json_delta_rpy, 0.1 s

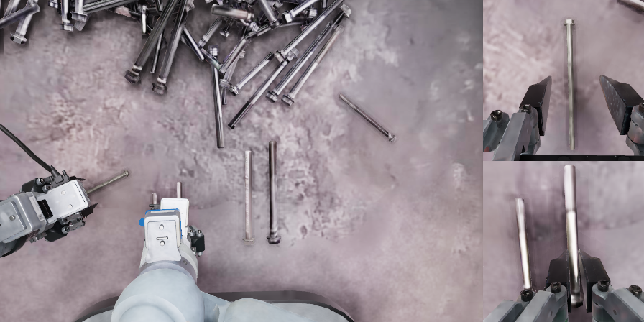R 169 62 27, 14 0 -99, 1 -100 0, 10. L 229 216 63, 11 -25 -96, -91 -42 0, 45. Camera 304 5 702, -3 -9 -100, -1 -100 9

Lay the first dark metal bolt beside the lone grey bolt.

{"right": {"position": {"x": -0.1, "y": -0.6, "z": -3.1}, "grip": 0.00}, "left": {"position": {"x": -0.3, "y": -0.5, "z": 0.6}, "grip": 0.45}}
